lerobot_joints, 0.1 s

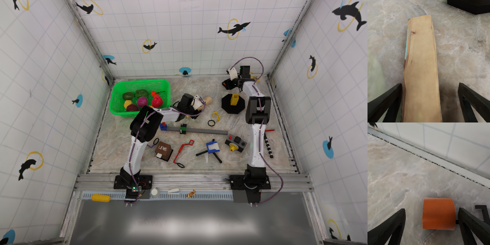R joints -2 151 126 -21 -26 -22, 660 -256 42, 65 41 -64, 52 -85 -1, 59. L joints -37 130 81 9 8 18, 457 -54 25, 54 -55 -63, -79 -59 -16, 63. Camera -177 1 945, 50 4 -87, 1 -100 -4
{"right_j1.pos": -2.1, "right_j2.pos": 150.7, "right_j3.pos": 126.0, "right_j4.pos": -20.5, "right_j5.pos": -26.1, "right_j6.pos": -22.0, "right_grip.pos": 61, "left_j1.pos": -36.9, "left_j2.pos": 129.6, "left_j3.pos": 80.5, "left_j4.pos": 9.3, "left_j5.pos": 7.8, "left_j6.pos": 18.2, "left_grip.pos": 66}

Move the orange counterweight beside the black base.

{"right_j1.pos": -1.6, "right_j2.pos": 152.5, "right_j3.pos": 127.6, "right_j4.pos": -18.1, "right_j5.pos": -24.1, "right_j6.pos": -20.5, "right_grip.pos": 60, "left_j1.pos": -37.0, "left_j2.pos": 130.3, "left_j3.pos": 81.0, "left_j4.pos": 9.7, "left_j5.pos": 6.2, "left_j6.pos": 16.9, "left_grip.pos": 65}
